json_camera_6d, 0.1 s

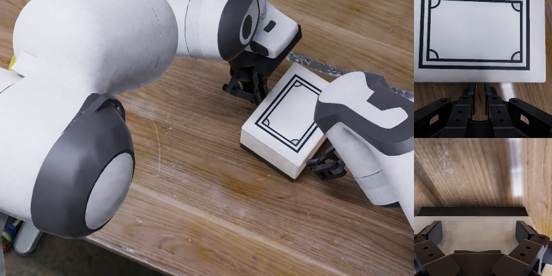R 203 12 1081, -38 11 92, -60 72 -34, 85. L 87 -77 1102, 22 57 79, -60 72 -35, 10. Camera 1046, 0 -42 -91
{"right": {"position": [0.203, 0.012, 1.081], "rotation": [0.703, 0.681, 0.206, -0.603, 0.724, -0.335], "gripper": 0.085}, "left": {"position": [0.087, -0.077, 1.102], "rotation": [0.768, 0.396, -0.504, -0.602, 0.716, -0.353], "gripper": 0.010}}

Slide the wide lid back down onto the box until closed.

{"right": {"position": [0.200, 0.007, 1.081], "rotation": [0.699, 0.681, 0.219, -0.600, 0.725, -0.340], "gripper": 0.085}, "left": {"position": [0.098, -0.075, 1.108], "rotation": [0.761, 0.387, -0.520, -0.601, 0.721, -0.344], "gripper": 0.010}}
